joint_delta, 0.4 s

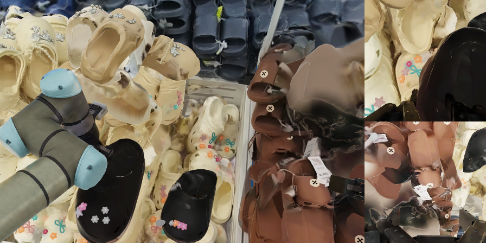R joints 45 -126 111 -94 -71 -40, 373 -366 1354, 46 2 -89, 2 100 3, 88. L joints 67 -94 116 -109 -97 172, 420 239 1114, -11 -9 -99, -23 -97 11, 43. Camera 94 -72 1952, 51 10 -85, 20 -98 0

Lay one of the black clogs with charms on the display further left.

L520513542447504521460
